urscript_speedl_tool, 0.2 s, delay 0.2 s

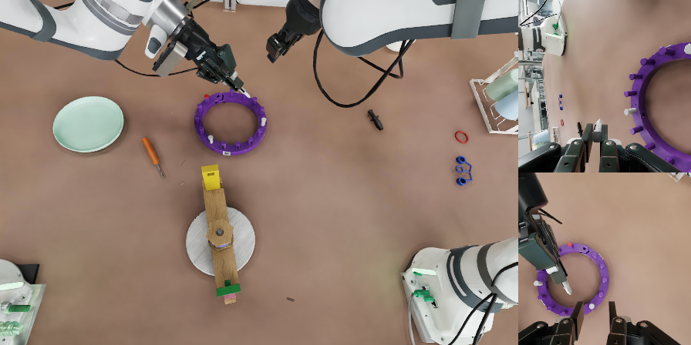R 89 442 480, -25 94 22, 69 1 73, 32. L -2 534 463, 75 58 -31, -55 81 19, 13. Camera 706, 10 92 39, 99 -10 0

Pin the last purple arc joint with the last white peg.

speedl(in_tool([0.025, 0.142, -0.030, -0.35, -0.13, 1.20]), a=5) # right
rq_move(164) # right
speedl(in_tool([-0.026, 0.043, -0.048, -0.65, 0.72, 0.73]), a=5) # left
rq_move(255) # left
